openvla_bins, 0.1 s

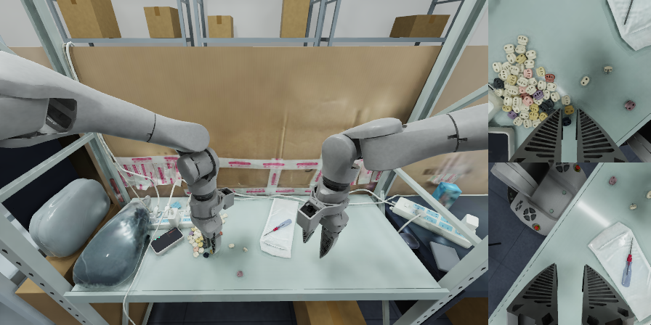R 211 250 590, 0 84 54, -57 -45 69, 50. L -107 284 661, 0 83 55, 72 38 -58, 25. Base. Camera 629, 0 -84 -55

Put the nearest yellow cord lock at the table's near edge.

128 128 128 128 128 128 107 128 130 130 128 128 128 55 128 128 128
